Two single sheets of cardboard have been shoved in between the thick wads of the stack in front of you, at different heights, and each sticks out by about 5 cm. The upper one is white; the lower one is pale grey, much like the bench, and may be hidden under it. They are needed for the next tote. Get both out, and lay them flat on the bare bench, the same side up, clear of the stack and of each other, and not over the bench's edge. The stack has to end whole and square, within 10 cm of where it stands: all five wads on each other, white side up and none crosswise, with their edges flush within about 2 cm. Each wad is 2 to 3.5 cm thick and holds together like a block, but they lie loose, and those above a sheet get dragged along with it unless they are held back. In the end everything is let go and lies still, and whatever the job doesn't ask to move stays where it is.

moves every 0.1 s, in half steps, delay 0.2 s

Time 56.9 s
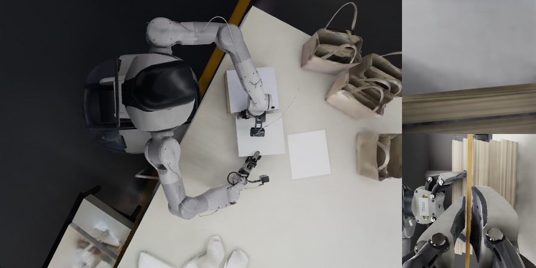C588 R594979231556500583500600500003e498929171 L583982271499596473400499500127e547904355

hold
hold
R497506488 L502490496
R496508476498500500498 L501480494
R495510468 L501472490
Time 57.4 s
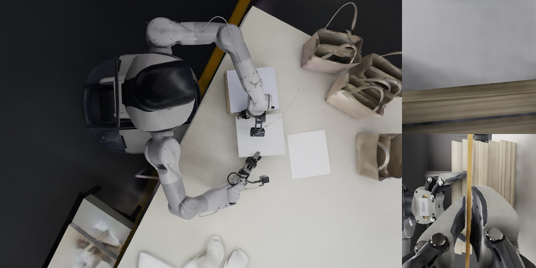C588 R594979230556500583500600500003e498929171 L583982271498596473400498500127e547904355

R497508470496502498498 L501474488
R494512477490502499498 L499472488
R490516481486500499498 L497470490
R490516483486500499498 L497466492
